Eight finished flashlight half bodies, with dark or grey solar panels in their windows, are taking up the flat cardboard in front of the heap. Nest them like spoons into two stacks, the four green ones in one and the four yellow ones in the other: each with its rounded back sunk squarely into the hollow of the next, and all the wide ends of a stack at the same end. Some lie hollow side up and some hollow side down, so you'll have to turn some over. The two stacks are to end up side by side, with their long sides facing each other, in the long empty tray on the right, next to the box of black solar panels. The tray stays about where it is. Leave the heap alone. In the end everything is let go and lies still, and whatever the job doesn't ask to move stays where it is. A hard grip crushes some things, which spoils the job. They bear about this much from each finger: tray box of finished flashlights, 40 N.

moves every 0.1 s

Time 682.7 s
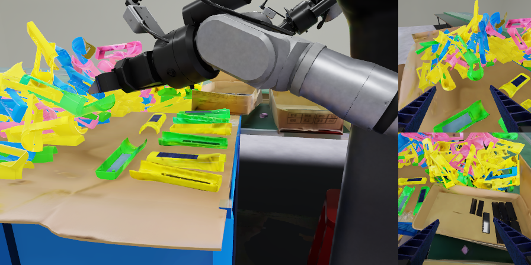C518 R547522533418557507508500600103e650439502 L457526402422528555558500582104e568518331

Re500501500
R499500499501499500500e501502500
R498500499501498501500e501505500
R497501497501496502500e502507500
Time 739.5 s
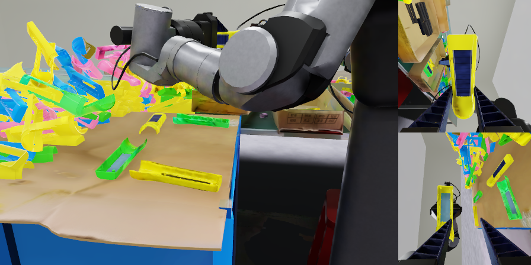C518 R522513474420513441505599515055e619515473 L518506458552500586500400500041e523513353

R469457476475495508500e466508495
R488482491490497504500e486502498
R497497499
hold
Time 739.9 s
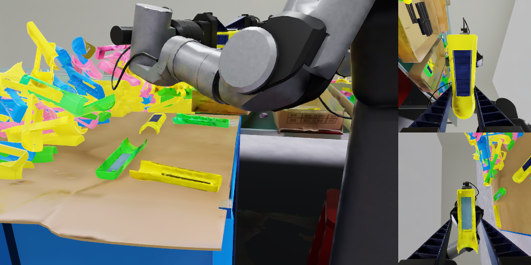C518 R516505470422499437499600500055e612517472 L518506458551500586500400500041e523513353

hold
hold
R494501491500500499500e502501496
R484502473e503503491
R483501467e503503488
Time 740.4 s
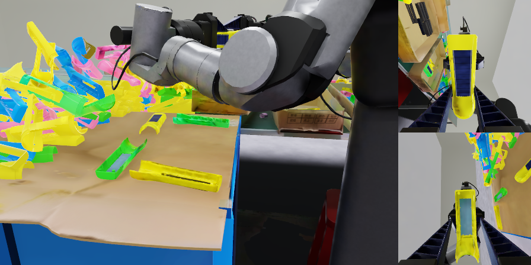C518 R512506464422500437500600500055e612517471 L518506458551500586500400500041e523513353

R492500480e502502493
R498500495
hold
hold
hold
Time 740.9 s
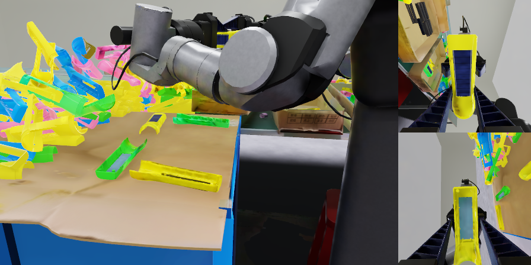C518 R511506460422500437500600500055e612518469 L518506458551500586500400500041e523513353

R500500500500501500469
R500500500500501500469
R500499500500500500481
R500499500500500500484e505498506
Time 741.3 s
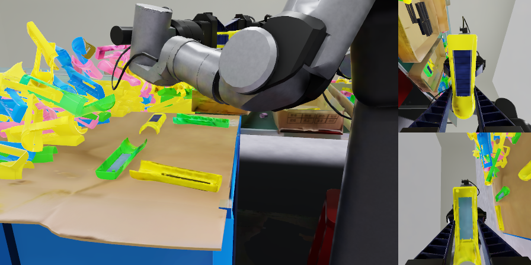C518 R511506460422500437500600500042e613517469 L518506458551500586500400500041e523513353

R500500500500500500484e505498506
R500500500500500500484
hold
L500501500500500500524
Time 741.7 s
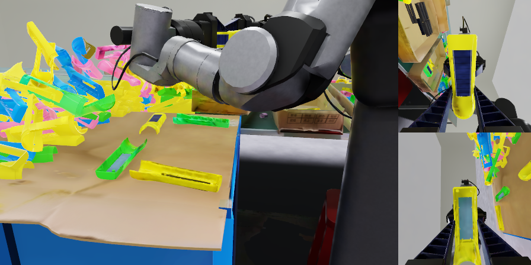C518 R511506460422500437500600500042e614517470 L518505458551500586500400500044e523513353

L500500500500500500524
L500500500500500500518
Le496498497
Le496498497
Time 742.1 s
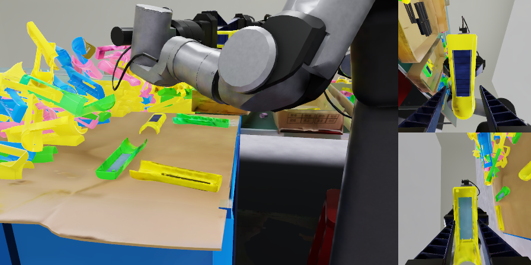C518 R511506460422500437500600500042e614517470 L518505458551500586500400500064e523513352

hold
hold
hold
R506510508505501498490e507498502
R523536529518505494490e525492509
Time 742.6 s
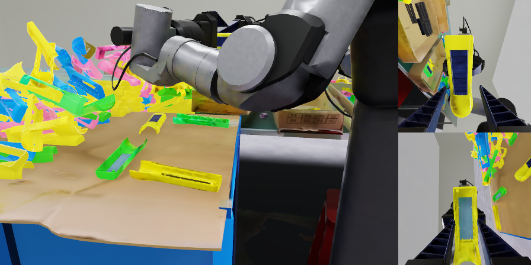C518 R513510463421506439502600507042e618515472 L518506458551500586500400500064e523513352

R549565557535508488490e549482516
R578581579549506481490e565469521
R605576593557499475490e570454524
R622555597558490470490e566442523
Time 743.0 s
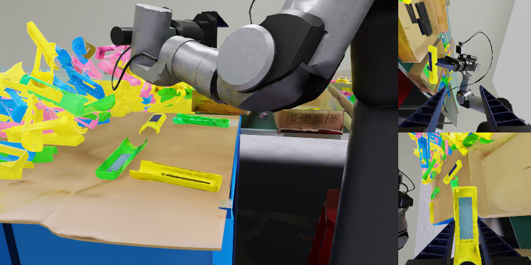C518 R548540497431564467527565571042e641501480 L518506458551500586500400500064e523513352

R623528593553483467490e555436521
R607504580545480469490e540438518
R580490560533481474490e526448513
R547488535519488483490e513467508
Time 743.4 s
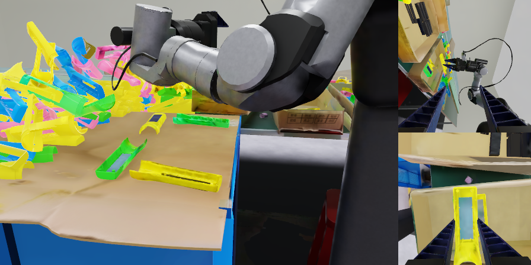C518 R586542526468595501517504598042e657480487 L518506458551500586500400500064e523512352

R518493514507495493490e504487503
R504498503
hold
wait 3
R499507504e499504499
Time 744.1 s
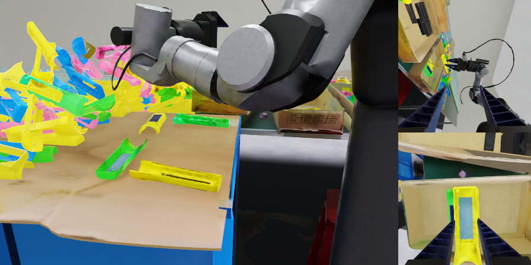C518 R589542528472596504514500599042e657478488 L518506458551500586500400500064e523512352

R499527511500502502490e495513498
R500552516499502502490e491522495
R504567513e486527496
R504566507499500499490e486525496
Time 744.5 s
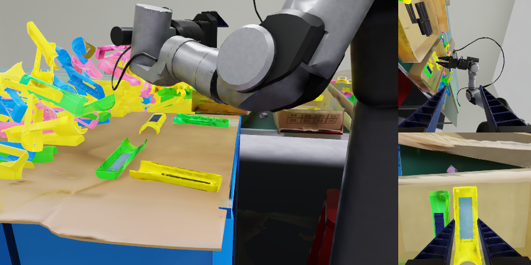C518 R590562535470595505515500599042e654485487 L518506458551500586500400500064e523512352

R504547501500499498490e490517497
R502520499e495507499
R500504499
hold
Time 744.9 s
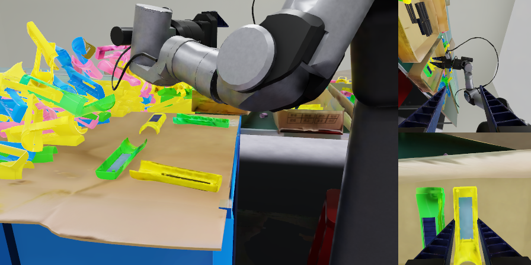C518 R590570535471596504514500599042e651488486 L518506458551500586500400500064e523512352

hold
hold
R500501500500500500515
R500500500500500500515
R499500500500500500511
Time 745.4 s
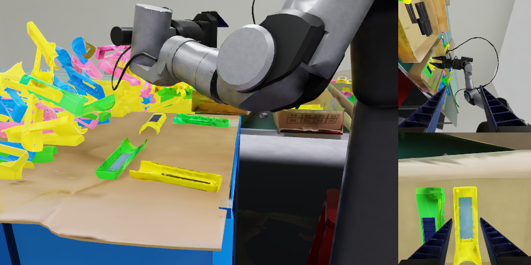C518 R590570535471596505514500599054e651488486 L518506458551500586500400500064e523512352

hold
hold
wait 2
R500483502499501500500e503493503
R500445505499502501500e510478508
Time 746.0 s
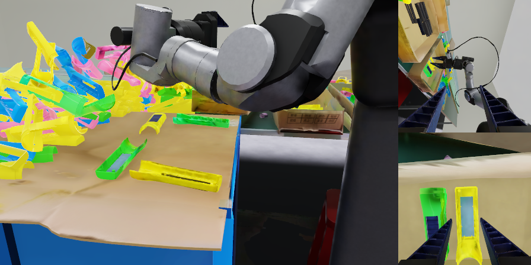C518 R590565534471596503516502599055e652486487 L518506458551500586500400500064e523512352

R500417504501500501500e514465512
R500431500503498499500e511470509
R501469499e505486504
R501493499
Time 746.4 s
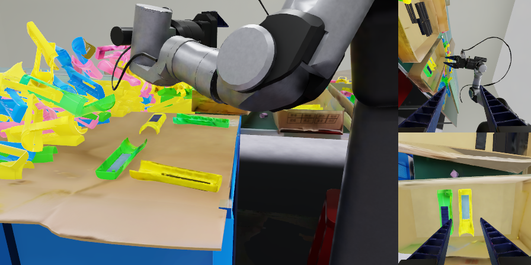C518 R590544535472596505515499599055e656477490 L518506458551500586500400500064e523512352

hold
hold
hold
L502501501499501499500e498499502
L509502506496504499500e495497506
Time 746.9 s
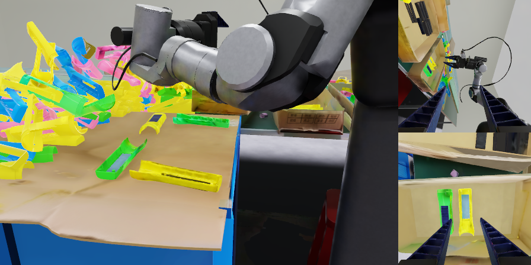C518 R590544535472596505515499599055e656477490 L519506459552501585500400501064e522512353

L518504511492507499500e490494511
L526507515489510499500e486490517
L533512517485512500500e483486522
L537517517480513502500e480482526
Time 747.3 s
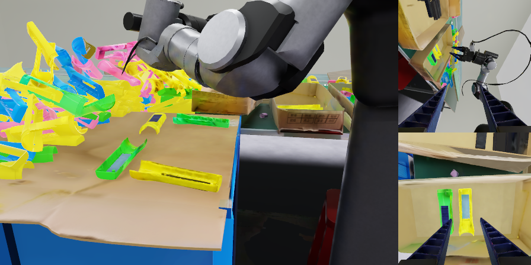C518 R590544535472596505515499599055e656477490 L529510465564516576500402521064e516507359

L538522515477514504500e479478530
L535528512475513507500e479474532
L529534507472510510500e481471533
L519538502470506514500e483468532
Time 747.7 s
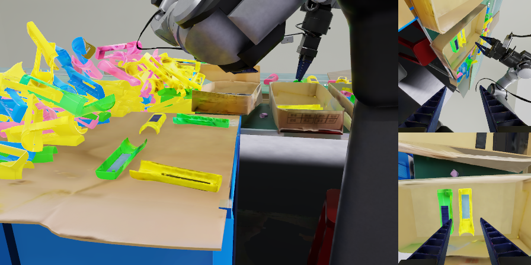C518 R590544535472596505515499599055e656477490 L542522469570548553515418556064e508496372

L507540497470503517500e485465532
L493540494471499520500e488463531
L479538492473496523500e491462529
L467532491476493525500e494462527
